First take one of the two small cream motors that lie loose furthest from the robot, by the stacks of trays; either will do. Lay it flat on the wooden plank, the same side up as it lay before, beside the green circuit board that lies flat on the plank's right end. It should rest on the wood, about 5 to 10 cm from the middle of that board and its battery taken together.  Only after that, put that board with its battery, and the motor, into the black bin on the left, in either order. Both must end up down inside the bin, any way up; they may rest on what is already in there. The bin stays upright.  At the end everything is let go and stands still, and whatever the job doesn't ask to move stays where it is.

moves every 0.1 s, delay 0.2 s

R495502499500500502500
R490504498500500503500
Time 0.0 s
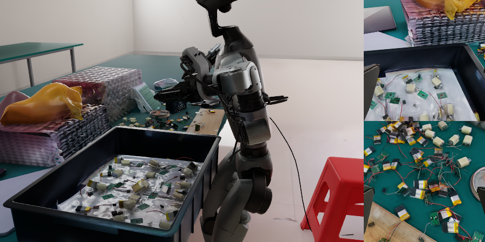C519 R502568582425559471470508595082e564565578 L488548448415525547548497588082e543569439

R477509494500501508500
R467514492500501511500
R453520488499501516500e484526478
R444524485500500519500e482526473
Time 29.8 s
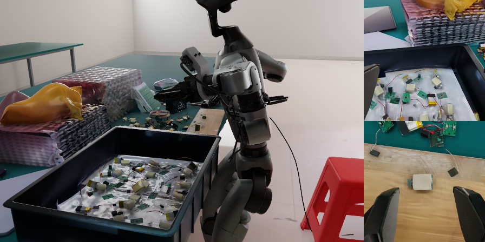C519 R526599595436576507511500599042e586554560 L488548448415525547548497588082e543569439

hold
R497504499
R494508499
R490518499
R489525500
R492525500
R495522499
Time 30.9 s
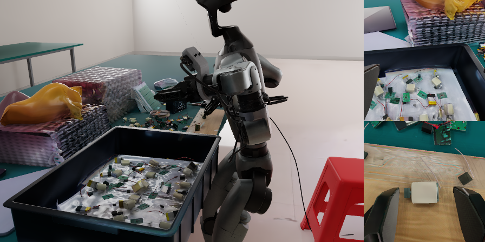C519 R522609595436577506511501599042e582560562 L488548448415525547548497588082e543569439

R498501499
R498500499
R498500498
R498500499
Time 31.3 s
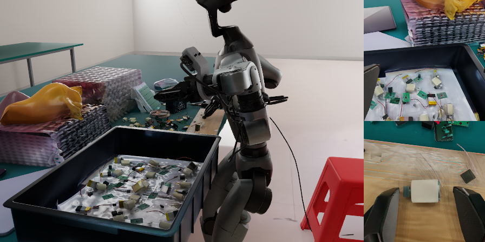C519 R522610595436577506511501599042e582560562 L488548448415525547548497588082e543569439

hold
hold
hold
hold
R500500500501500500460
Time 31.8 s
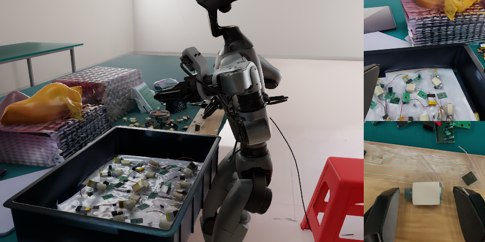C519 R522610595436576506511501599042e582561561 L488548448415525547548497588082e543569439

R500500500501500500460
R500500500500500500472
R500500499500500500480
R500500499500500500480
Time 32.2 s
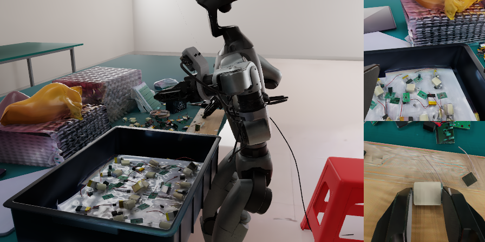C519 R522610595436576506511501599022e582561561 L488548448415525547548497588082e543569439

R501500500500500500480
R500496500
R500492499500500501490
R499482500500500503490
R497474499500500505490
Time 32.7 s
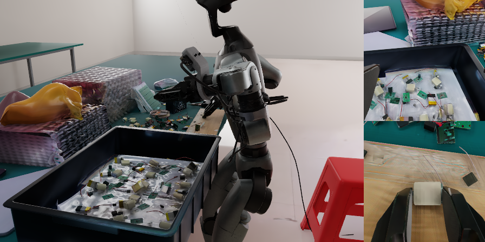C519 R522610595436577506510500599022e582560561 L488548448415525547548497588082e543569439

R493466495500500507490
R490461492501499508490
R485467487500494509490
R483475483499489509490
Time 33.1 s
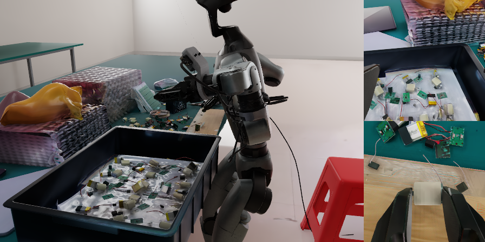C519 R521603594433574507510500599022e584558561 L488548448415525547548497588082e543569439

R474482473497479511490
R467483464496471514490
R459485452494464516490
R457487447494461516490
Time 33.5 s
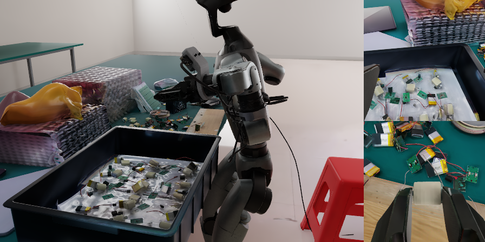C519 R514593587424564493492502600022e583557562 L488548448415525547548497588082e543569439

R456487442494460516490
R460488440493460515490
R463488437493464510490
R464488435494468506490
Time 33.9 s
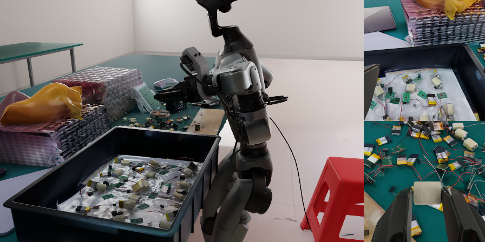C519 R499587571424549458452502588022e576562570 L488548448415525547548497588082e543569439

R468488431495471502490
R470488431495472500490
R475490429496473499490
R478492427496473498490
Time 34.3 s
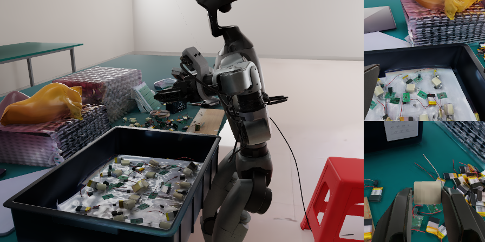C519 R484580546446535423418498557022e554569578 L488548448415525547548497588082e543569439

R483496425502478496490e432506480
R485497424507481495490
R490500423513486495490
R491502425517489495490
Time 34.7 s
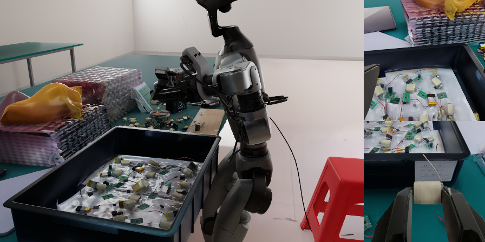C519 R475575520471532410405499530021e530571575 L488548448415525547548497588082e543569439

R495504424518490495490
R494505426519491496490
R494515433519494496490
R493521440519496497490
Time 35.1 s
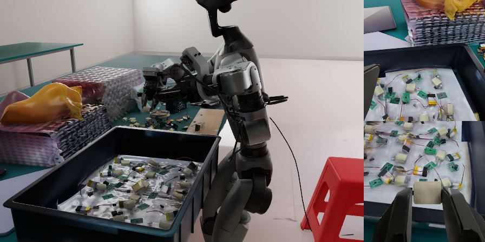C519 R472573491488547413401500514021e508566559 L488548448415525547548497588082e543569439

R492533450515506497490
R492539455511514499490
R493542467508518500490
R490541478508518502490
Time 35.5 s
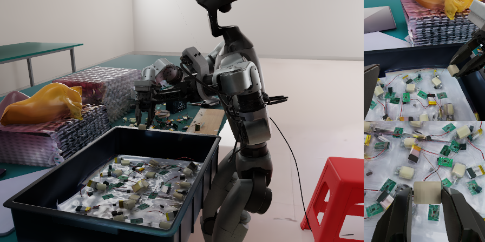C519 R471581469492563422401504513021e501559538 L488548448415525547548497588082e543569439

R492532483506514503490
R493526485505511503490
R493519489504509503490
R496513489503506503490
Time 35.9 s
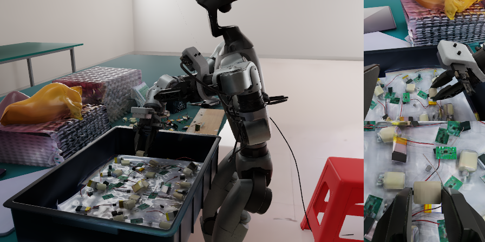C519 R470595461480569430405505532022e506561527 L488548448415525547548497588082e543569439

R495508492503504504490
R497504491502502504490
R497501492501501504490
R498498493501500503490
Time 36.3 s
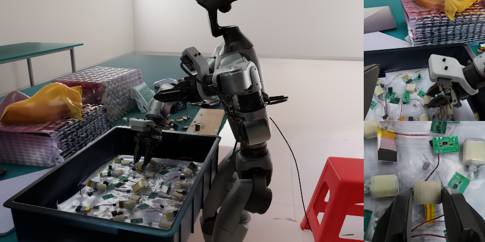C519 R469603459473572436410504542022e509559521 L488548448415525547548497588082e543569439

R499495494501499503490
R499494495500498503490
R499493495500498504490
R500492494500498504490
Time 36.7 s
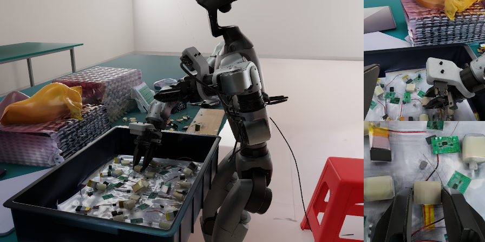C519 R468605458471573437411504545022e509557519 L488548448415525547548497588082e543569439

R499492494500497504490
R500494496500498503490
R500497497
R501498498
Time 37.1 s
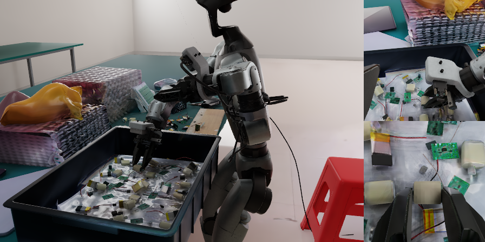C519 R468604457470572437410502544022e509557519 L488548448415525547548497588082e543569439

hold
hold
hold
R500500500500500500514
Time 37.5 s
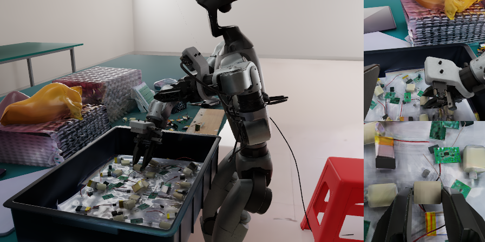C519 R468603457470571437410501543022e509557519 L488548448415525547548497588082e543569439

R500500500500500500514
R500500500500500500512
hold
hold
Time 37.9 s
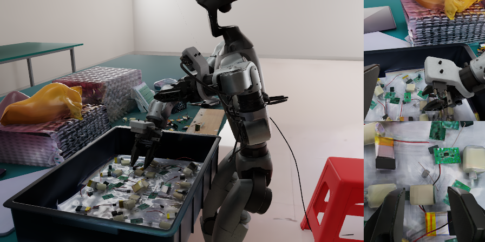C519 R468603457470571437410501543034e509557519 L488548448415525547548497588082e543569439

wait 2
R500498500
R500495501
R500490501
R500487502
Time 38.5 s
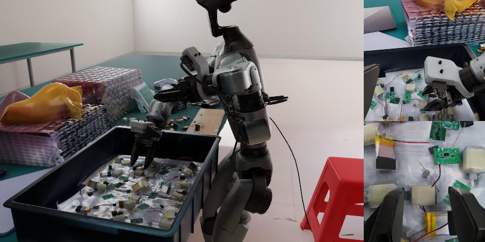C519 R468603457470571436410501543034e509557519 L488548448415525547548497588082e543569439

R501480503
R501474506
R502468512497497500500
R504464516494495501500
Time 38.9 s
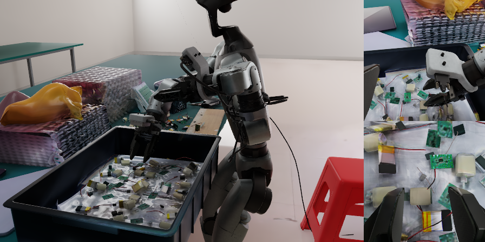C519 R468597458469571437410500544034e508558521 L488548448415525547548497588082e543569439

R505461520491493503500
R509460519490492504500
R508466518491493503500
R508470514492494502500
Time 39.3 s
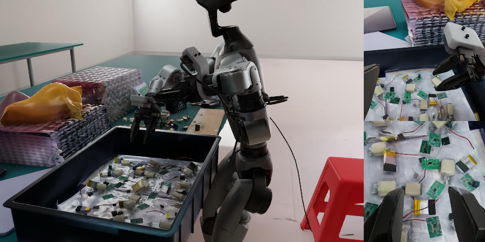C519 R468586464470566431408500540034e506561528 L488548448415525547548497588082e543569439

R504479511494496501500
R502485508495498500500
R500492504
R499496502
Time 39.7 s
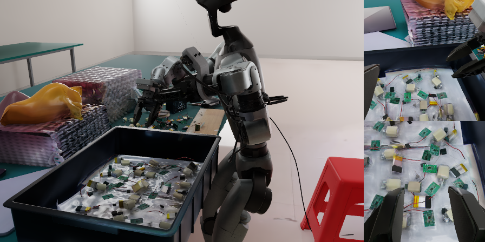C519 R470577469473560424406499533034e504562535 L488548448415525547548497588082e543569439

R497498502
R498498502
R497498502
R497498502
R498499501
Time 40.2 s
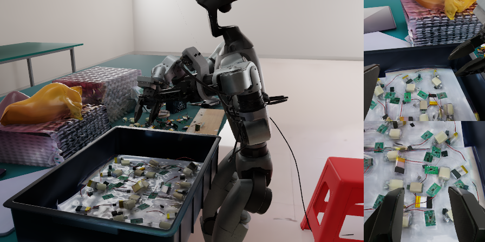C519 R470576470474559423405500532034e504563536 L488548448415525547548497588082e543569439

hold
hold
hold
hold
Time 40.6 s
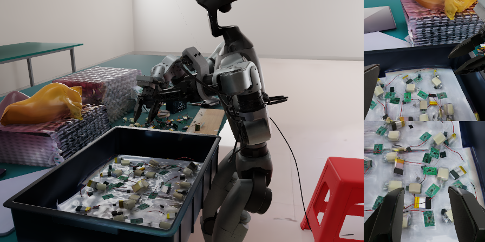C519 R470575470473558423406501533034e504563536 L488548448415525547548497588082e543569439

hold
hold
hold
hold
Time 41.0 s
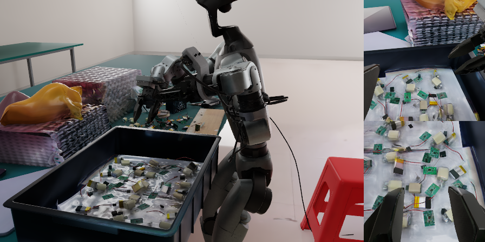C519 R470575470473558423406501533034e504563536 L488548448415525547548497588082e543569439

hold
hold
hold
hold
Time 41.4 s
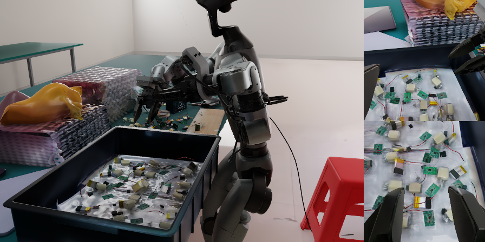C519 R470575470474558423406501533034e504563536 L488548448415525547548497588082e543569439

hold
hold
hold
hold
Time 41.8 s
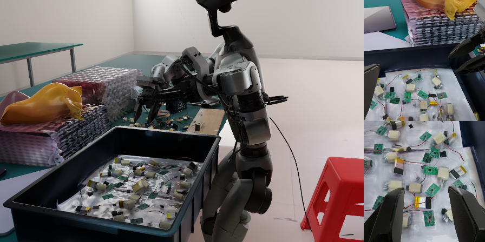C519 R470575470474558423406501533034e504563536 L488548448415525547548497588082e543569439

done
